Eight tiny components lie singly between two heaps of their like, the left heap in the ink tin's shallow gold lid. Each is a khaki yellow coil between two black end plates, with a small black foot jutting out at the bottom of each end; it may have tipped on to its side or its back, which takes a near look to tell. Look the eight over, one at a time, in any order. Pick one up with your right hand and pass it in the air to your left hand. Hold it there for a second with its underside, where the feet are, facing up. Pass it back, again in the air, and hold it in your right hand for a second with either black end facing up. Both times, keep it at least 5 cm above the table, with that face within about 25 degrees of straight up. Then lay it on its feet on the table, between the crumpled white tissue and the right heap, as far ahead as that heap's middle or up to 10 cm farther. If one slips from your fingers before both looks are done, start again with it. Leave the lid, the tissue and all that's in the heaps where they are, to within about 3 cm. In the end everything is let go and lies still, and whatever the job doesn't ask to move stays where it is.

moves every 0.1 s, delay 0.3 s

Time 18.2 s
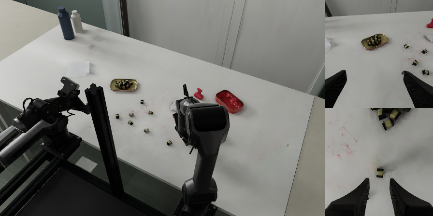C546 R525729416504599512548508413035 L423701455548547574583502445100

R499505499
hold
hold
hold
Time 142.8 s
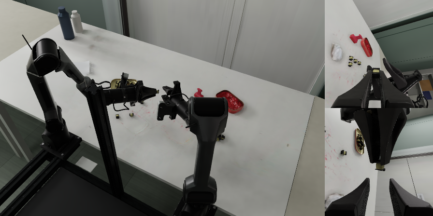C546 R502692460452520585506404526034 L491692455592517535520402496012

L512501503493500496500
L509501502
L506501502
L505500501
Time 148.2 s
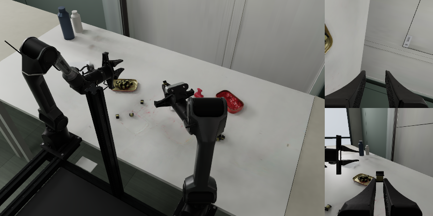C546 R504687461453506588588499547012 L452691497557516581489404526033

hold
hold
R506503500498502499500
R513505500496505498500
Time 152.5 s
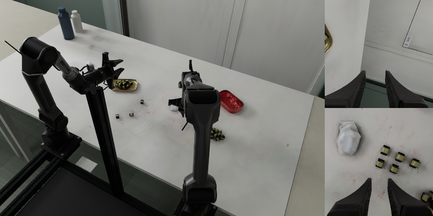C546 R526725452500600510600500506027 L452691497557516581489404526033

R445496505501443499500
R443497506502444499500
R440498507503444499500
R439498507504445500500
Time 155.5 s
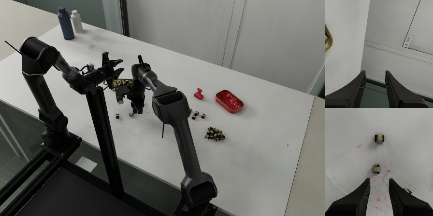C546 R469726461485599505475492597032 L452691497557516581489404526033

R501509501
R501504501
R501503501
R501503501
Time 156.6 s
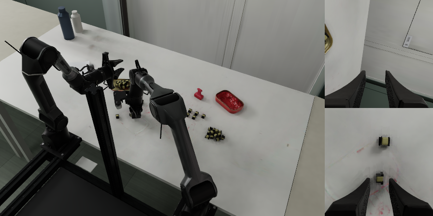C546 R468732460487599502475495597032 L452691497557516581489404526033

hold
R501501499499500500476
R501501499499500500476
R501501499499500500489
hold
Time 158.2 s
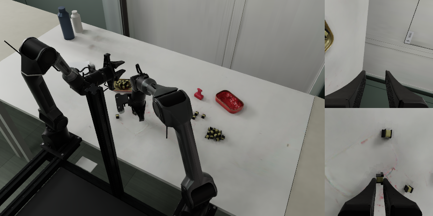C546 R473724459488594533472465589012 L455691491562517577499402522033

R527457505539491522500 L524494451539523528500
R532453502535491527500 L523497455541522527500
R536450499532492529500 L522497458542521526500
R540449496527495528500 L523496462544521524500
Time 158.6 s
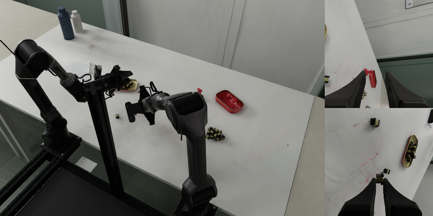C546 R481714460469567567473426562012 L466690474577516561532406484033

R542451494524497524500 L525496464545520522500
R533460495517500517500 L532498467545520520500
R523470496512501511500 L540499470544519518500
R511481497506500506500 L538499482530514511500
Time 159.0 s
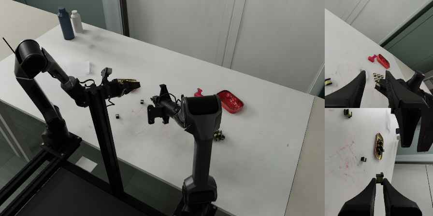C546 R495700460450533580496407536012 L475690461587516546545438436033

R504487497504500503500 L534500492516508504500
R501490498502500502500 L523501498505503500500
R500491499502500502500 L514501499
R500491499502500502500 L506498500
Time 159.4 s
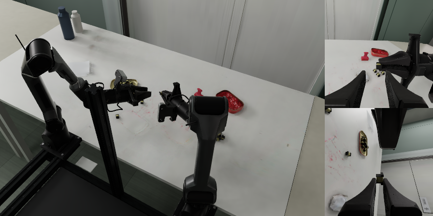C546 R501694460449522583504404528012 L487690454592515535538474411033

R500492499 L503496500
R500493499 L501496500
R501496500 L501495500
R501498500 L501495500
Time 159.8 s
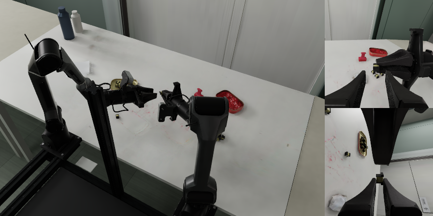C546 R501693459449521583505404528012 L491691454593516534537475411033

L501496500
L501496500
L500497500
hold
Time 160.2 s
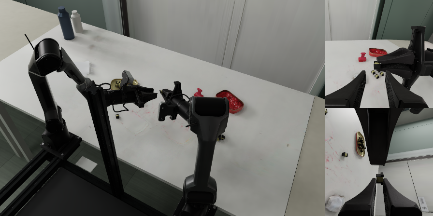C546 R501692459449520583506404527012 L491691454593515534537475411033

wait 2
L503500501
L507501502499500500500
L512502503498500499500
L516504505496500499500
L513504504497500500500
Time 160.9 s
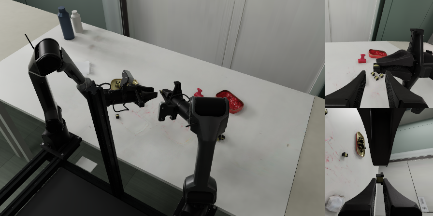C546 R501692459448520583506404527012 L492690454593514534537475410033

L509503503
L504504501
L501505500
L500505500
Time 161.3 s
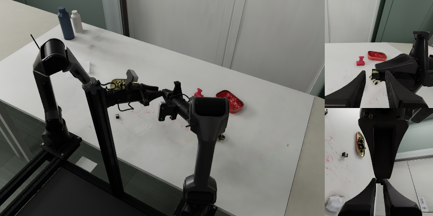C546 R501692459448520583506404527012 L496690455593513534536473411033

L500504500
L500504500
L500504500
L500503500
hold
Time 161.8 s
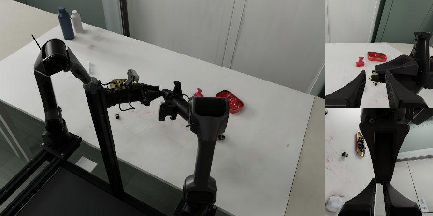C546 R501692459448520583506404527012 L497690456593513534536473411033

hold
hold
hold
hold
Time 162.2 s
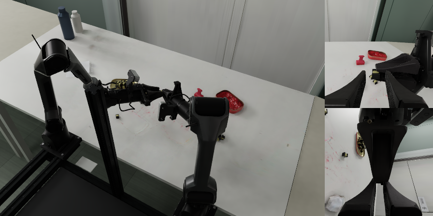C546 R501692459448520583506404527012 L497691456593515534537472411033

L499501499500499501500
L499500499
L500500499
hold
L500498500
L500498501
L500498500
L500498500
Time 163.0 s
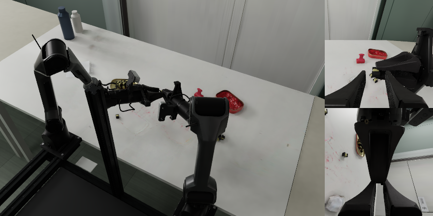C546 R501692459448520583506404527012 L497692455593516534538472412033

L500498500
hold
hold
hold
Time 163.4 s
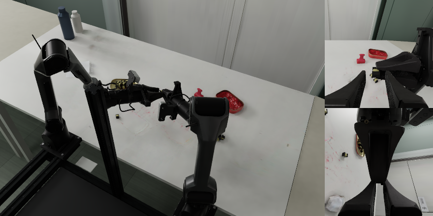C546 R501692459448520583506404527012 L497692455592516535538472412033

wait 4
L500500500500500500474
L500500500500500500474
L500500500500500500487
hold
hold
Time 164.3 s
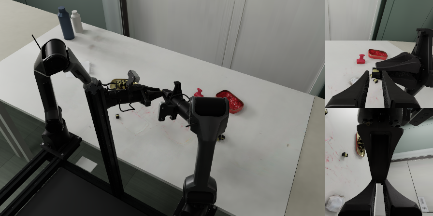C546 R501692459448520583506404527012 L497692455592516535538472412012

hold
R500500500500500500523 L500499500500500500504
R500500500500500500523 L499499500
R500500500500500500513 L496500499
L493501498
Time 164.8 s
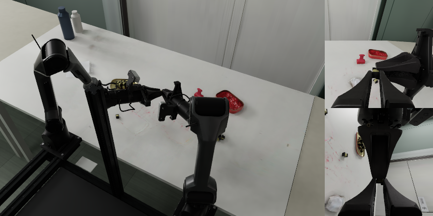C546 R501692459448520583506404527021 L497692455592516535538472412012

L487501495506501503500
L480502493513503506500
L484502494517503507500
L490501496518503506500
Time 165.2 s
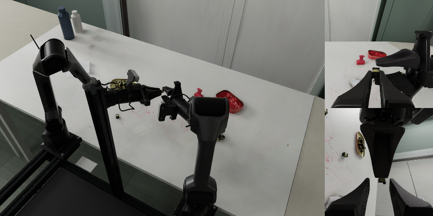C546 R501692459448520583506404527034 L495691455593515535538474411012

L496500498512503503500
L497500498507502501500
L498501498
L497502499
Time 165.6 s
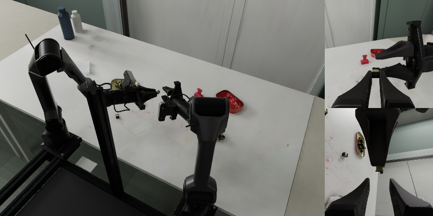C546 R501692459448520583506404527034 L492691453593516534536493407012

L497503499
L498503499
L498503499
L499502500
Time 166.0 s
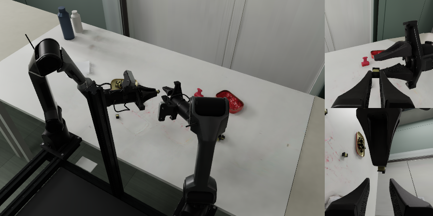C546 R501692459448520583506404527034 L492690453593514534535494407012

L499502500
L500502500
hold
hold
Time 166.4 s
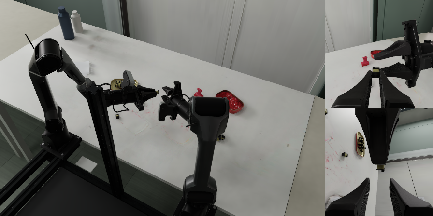C546 R501692459448520583506404527034 L491690453593514534535494406012

hold
hold
hold
hold
hold
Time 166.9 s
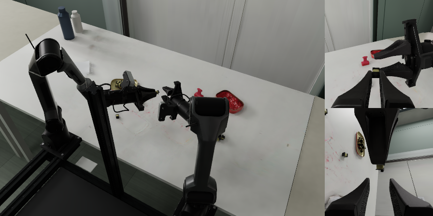C546 R501692459448520583506404527034 L491691453593515534535494406012

hold
hold
hold
hold
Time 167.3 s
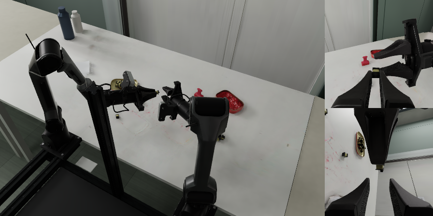C546 R501692459448520583506404527034 L491691453593515534535494406012

hold
L500500500495499499500
L500500500490498497500
L500500500476495492500
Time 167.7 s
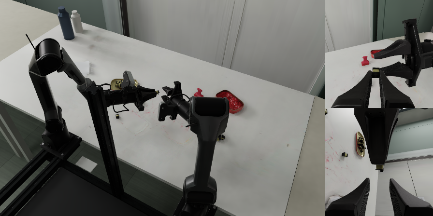C546 R501692459448520583506404527034 L491691453593515534535494406012

L500500500464493488500
L500500499453491484500
L501499499447490482500
L502499500443490480500
L502499500442489479500
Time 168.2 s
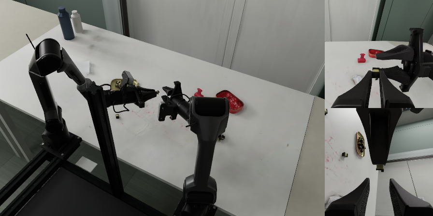C546 R501692459448520583506404527034 L491691453593514535538461416012

L504497501443489478500
L505496501443488478500
L508497502444488478500
L510499503445488478500
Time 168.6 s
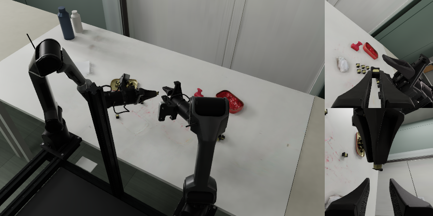C546 R501692459448520583506404527034 L491692454591516538531412463012

L512499504462492485500
L512501504479495492500
L510502503492498498500
L507501502497499500500
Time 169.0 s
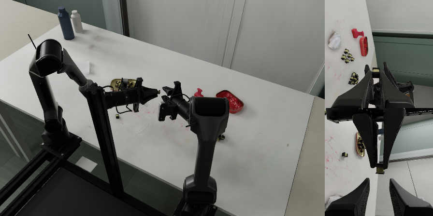C546 R501692459448520583506404527034 L493692455590516541508402521012

L504501501
L503501500
L503501500
L502500500
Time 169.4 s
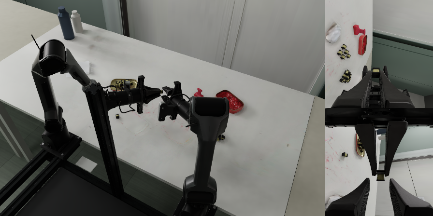C546 R501692459448520583506404527034 L495693456589516542505404526012

L502500500
hold
hold
hold
hold
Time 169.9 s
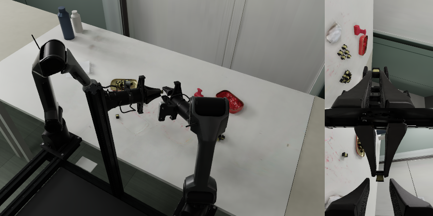C546 R501692459448520583506404527034 L495693456589517542506404527012

hold
R500500500500500500474
R500500500500500500474
R500500500500500500488
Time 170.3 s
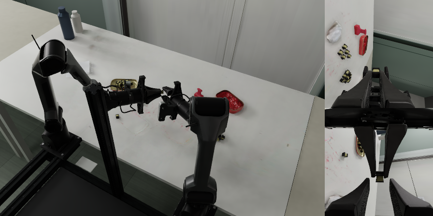C546 R501692459448520583506404527034 L495693456589517542506404527012

hold
hold
hold
R500500500500500500504 L500499500500500500522
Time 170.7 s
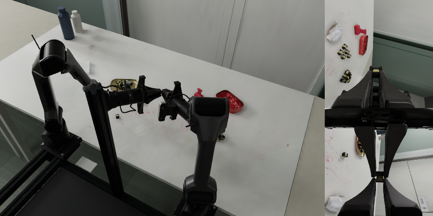C546 R501692459448520583506404527012 L495693456589517542506404528012

L500500500500500500522
L494499499500500500513
L488497498
L471496505500497500500
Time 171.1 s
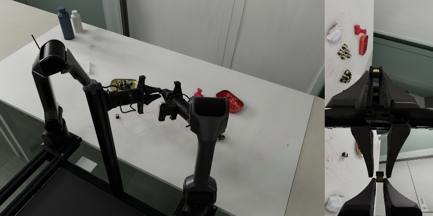C546 R501692459448520583506404527012 L495693456589518542506404528032

L456496513500493500500
R500499500498501504500 L445496531500486500500
R500498500496502509500 L441495545501481500500
R500497500490504521500 L441494556501477499500
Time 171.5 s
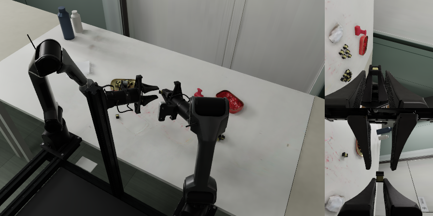C546 R501692459448520583506404527012 L488692456588518544505404528033

R501496500485506532500 L443496560501475500500
R502495501480508543500 L446498562501475500500
R502496501476509549500 L448500562501475500500
R502497501474508552500 L454500557501477500500
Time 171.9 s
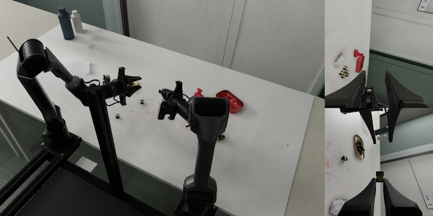C546 R502691459448518583524409535012 L470690473574517565498404528033

R501499501474508554500 L462500551501480500500
R501499501476507550500 L474499538501486500500
R501500501478506546500 L482499527501491500500
R500501501484504534500 L489500515501495501500
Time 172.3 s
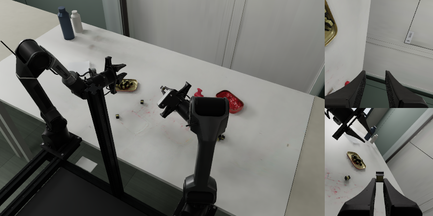C546 R503690460448513585570448550012 L454690492554517583490404526033

R500502501488502524500 L495501507
R499503501493501513500 L498502503
R499504500496501506500 L499502502
R499504500 L499502501
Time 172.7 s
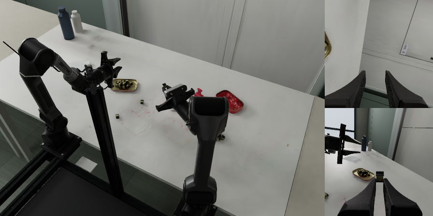C546 R504689460449508586586493551012 L449689498547516587488404524033

R499504500 L499501501
R499504501
R499504500
R500504500
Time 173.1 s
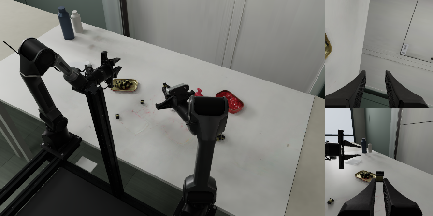C546 R504690460450508586586499551012 L449690498547516587488404524033

R500503500
hold
hold
hold
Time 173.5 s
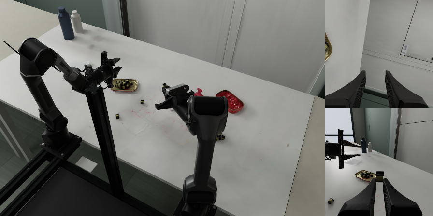C546 R504690460450509586586499550012 L449690498546516587489404524033

hold
hold
hold
hold
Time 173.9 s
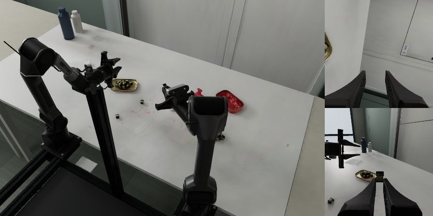C546 R504690460450509586586499550012 L449690498546516587489404524033

hold
hold
hold
hold
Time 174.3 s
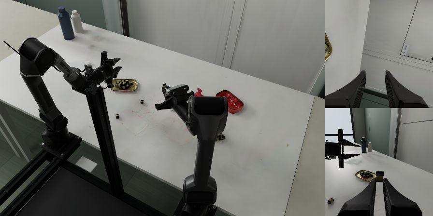C546 R504690460450509586586499550012 L449690498546516587489404524033

hold
hold
R507502499498502499500
R514504499496505499500
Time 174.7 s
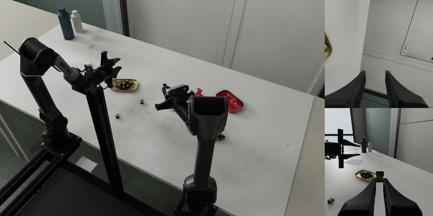C546 R504690460450509586586499550012 L449690498546516587489404524033

R530511496489512496500
R545516495482519494500
R556525493473526493500
R560532492466530494500
R557536490461531497500
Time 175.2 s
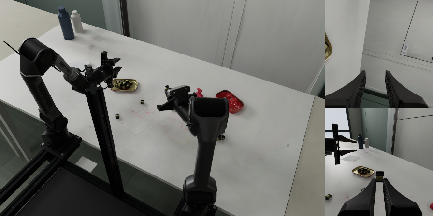C546 R510694459458519589591499543012 L449690498546516587489404524033

R551535491459531500500
R543532492459530504500
R536531491458530507500
R529534491456529511500
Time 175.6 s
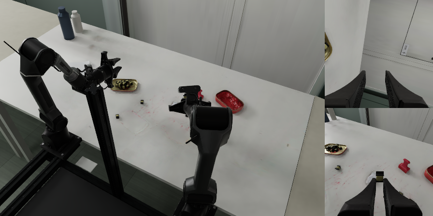C546 R530707455491558581599502510012 L449690498546516587489404524033

R524537489455529513500
R517539489457526513500
R515540489460523513500
R510532491473515509500
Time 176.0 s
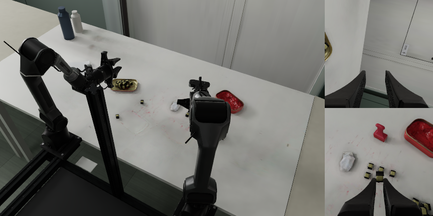C546 R540718452506589545597506476012 L449690498546516587489404524033

R506523492484508505500
R503512496493504502500
R503504499497503500500
R504499500
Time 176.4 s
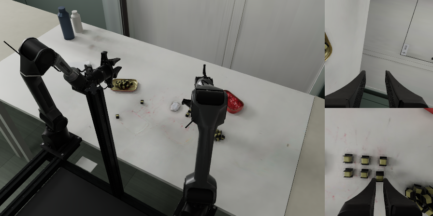C546 R543731448502599511590503457012 L449690498546516587489404524033

R504498500
R503498500
R503498500
R503498500
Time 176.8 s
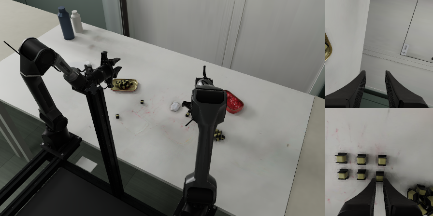C546 R543732448502600509590502456012 L449690498546516587489404524033

R503498500
R503498499
R503499500
R502499500
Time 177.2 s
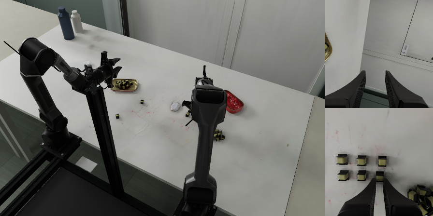C546 R543732448502600509589502455012 L449690498546516587489404524033

hold
hold
hold
R500499500500500500516
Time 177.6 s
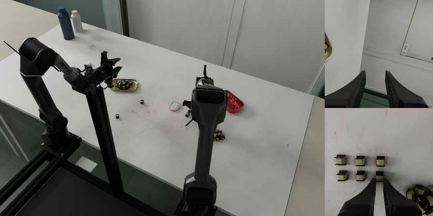C546 R543732448502600508589502454012 L449690498546516587489404524033

R500499500500500500516
R498494499501499500510
R496488497502499500500
R480480502503494499500
R464475505503490499500
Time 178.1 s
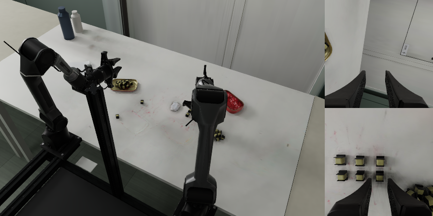C546 R543732448502600508589502454027 L449690498546516587489404524033

R444477514503486498500
R432479523503484498500
R427483529504483498505
R426490529504484498505
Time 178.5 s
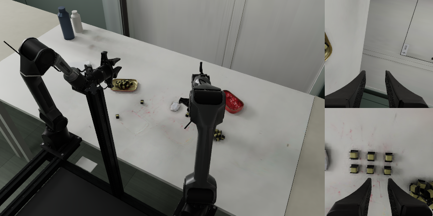C546 R535726450502599511592502462028 L449690498546516587489404524033

R427497529504485499500
R427499530504486499500
R427501531506488500500
R427503531506489500500
